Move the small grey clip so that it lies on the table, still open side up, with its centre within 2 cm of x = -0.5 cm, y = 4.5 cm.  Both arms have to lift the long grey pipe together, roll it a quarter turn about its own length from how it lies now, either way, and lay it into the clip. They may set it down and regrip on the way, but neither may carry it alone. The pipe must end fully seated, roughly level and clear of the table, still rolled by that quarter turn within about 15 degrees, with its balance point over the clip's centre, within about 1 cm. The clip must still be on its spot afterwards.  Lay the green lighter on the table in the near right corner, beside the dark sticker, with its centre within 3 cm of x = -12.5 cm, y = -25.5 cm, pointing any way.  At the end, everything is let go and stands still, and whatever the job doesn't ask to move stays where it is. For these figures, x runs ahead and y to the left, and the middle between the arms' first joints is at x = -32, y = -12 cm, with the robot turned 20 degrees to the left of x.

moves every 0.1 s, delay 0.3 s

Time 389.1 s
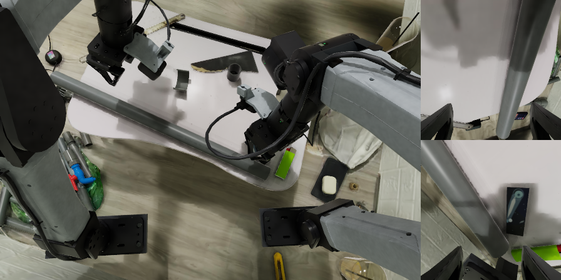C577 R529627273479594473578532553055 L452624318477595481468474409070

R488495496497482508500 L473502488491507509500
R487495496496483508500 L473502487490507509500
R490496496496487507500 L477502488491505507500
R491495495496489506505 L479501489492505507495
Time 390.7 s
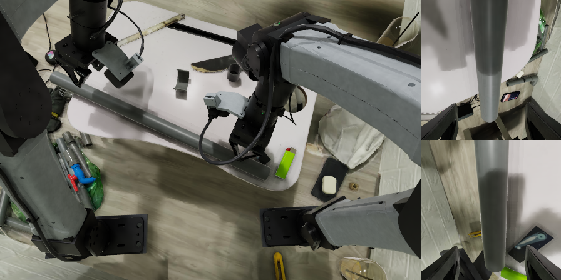C577 R520627274481590460541544580062 L435625316462589474463460416062

R497495496497499502500 L492499490494502504500
R497495496497499502500 L492499490494502504500
R497495496497499502500 L492499490495502504500
R497495496497499502500 L492499491495502504500
R497495496497499502500 L492500491495502504500
R497496496497499502500 L492499491495502504500
R498498497 L492499491495502504500
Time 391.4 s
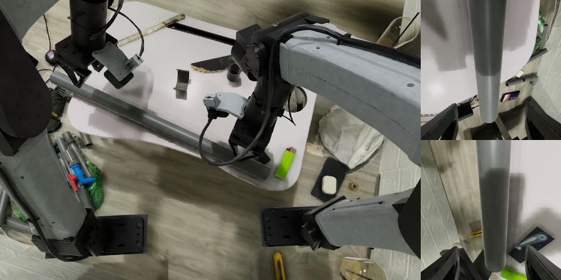C577 R520627273481590460540544580062 L435626316462589474463459417062

R499499497 L492500491495502504500
L492500491495502504500
L492500491495502504500
L492500491495502504500
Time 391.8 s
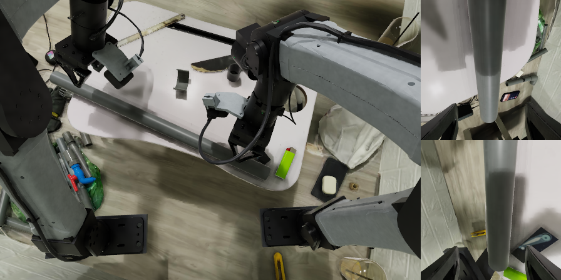C577 R520626273480589458539546579062 L435626316462589474463459417062

L492500491495502503500
L494499492495501503500
L495499494496501502500
L497499495497501502500
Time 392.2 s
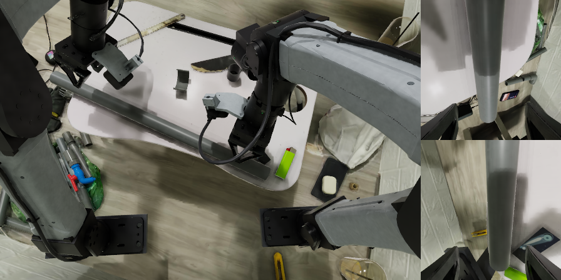C577 R520626273480588457539547579062 L434626315461588473463458417062

L497499496
L497499496
L498499496
L498499496
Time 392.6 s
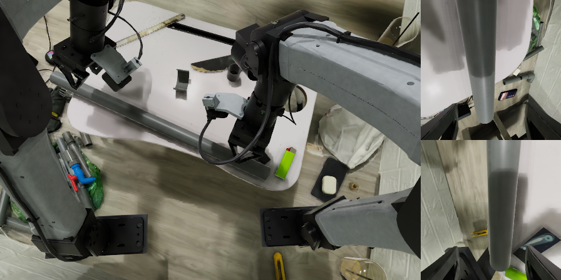C577 R520626272480588457539547579062 L433626314460587472463456418062

R499509497495501502500 L497508495492501503500
R497518494490501505500 L497516494487501505500
R497525493488501506495 L496523493486502507494
R497528493489501506495 L497522493488502507494
R499521496494502505500 L497511494493501505500
R498518497498502504500 L498507495496500504500
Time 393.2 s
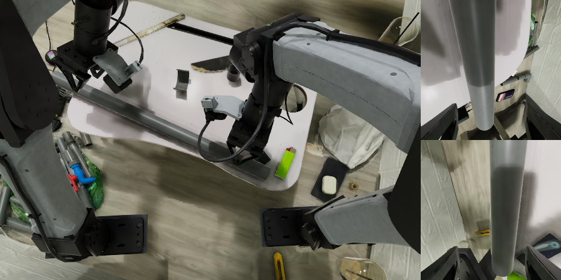C577 R519628271479585451538553576061 L432630313458584465463449422061

R498516497501501503500 L498507495498500503500
R499515497 L499507494
R500516497 L499510495
R501515498 L499511498
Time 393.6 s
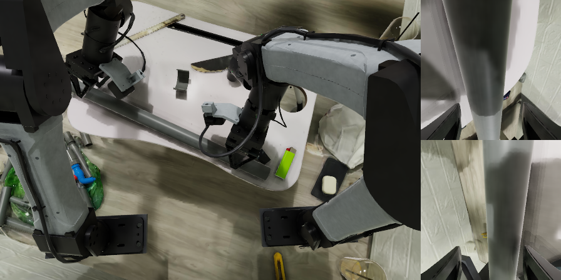C577 R518634269476580445536560571058 L431635312455579460465442426057

R501514498 L500510500
R500512497 L499510499
R500511497 L499512498
R501512496500501500492 L500513498500500501492
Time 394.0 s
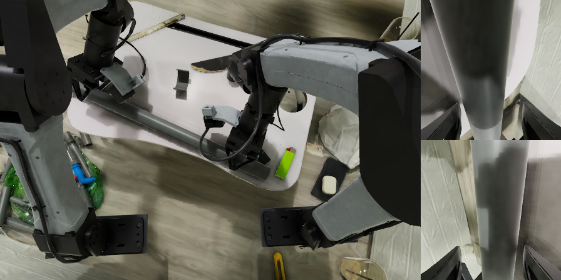C577 R518638269475580445536560572058 L431637311454578458465441427057

R501512497500501500492 L502514498501500500492
R502512497500501499489 L503513500501500499489
R502512497500501499493 L504513500501500499493
R503512498500501499490 L504513501501499499491
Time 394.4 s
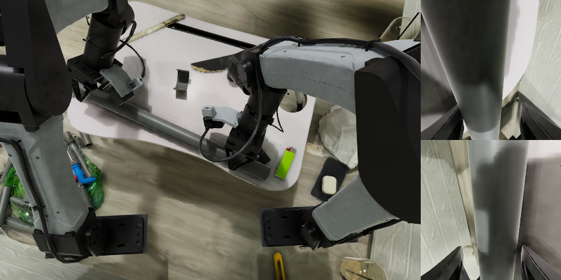C577 R517638269473579445535561571052 L430637310452577458466440428051

R503512499500501499493 L505513501501499499494
R503511498500501499484 L504512501500499499484
R504510499501501499484 L504511500500499499484
R504509498501500499484 L504510499500499499484
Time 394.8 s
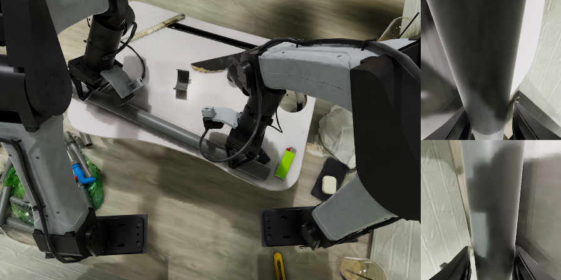C577 R517639269473579445535561571039 L430638310451577459466440428038

R504509498501500498492 L504510500500499499492
R504509498501500498492 L504510499500499499492
R504509498501501498492 L504510499500499499492
R504509498 L504510500
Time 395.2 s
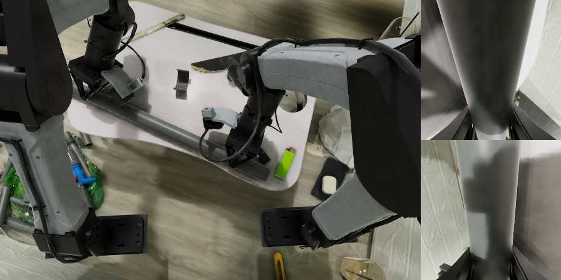C577 R517640269473579445535561571033 L430639311451577460466440427033

R504509498 L504510500
R504509498 L504510499
R504509498 L504510500
R504509498 L504510499
R504509499 L504510499
R504509499 L504510500
R503492500503500498490 L502492499503499498490
R501474502505499497490 L500474499505499498490
R502468504512498495490 L500468498512498495490
R503464508518497492490 L500462496518496492490
R505467512523495491490 L500462497522495491490
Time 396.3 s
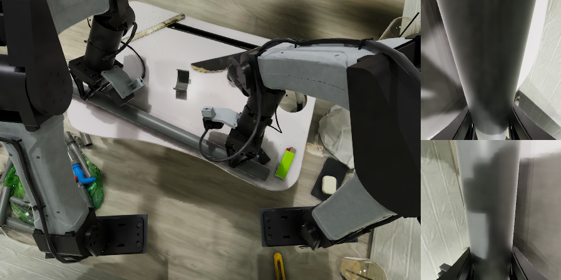C577 R517640269473579445535561571033 L430639310451577460466441427033

R507471516524495490490 L502468501524495490490
R510476520524496489490 L505475506524496490490
R512478522525496489490 L508479509525496489490
R514480526526496489490 L510480514526496489490
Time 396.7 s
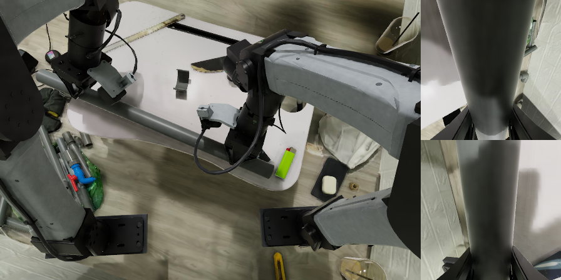C577 R517631270479588457536548580033 L428629308457585470465454418033

R515481529527496489490 L511480517527496489490
R516483533528496489490 L512483520528496490490
R516486536529496490490 L512484522529496490490
R516488539530496490490 L512486525530496490490
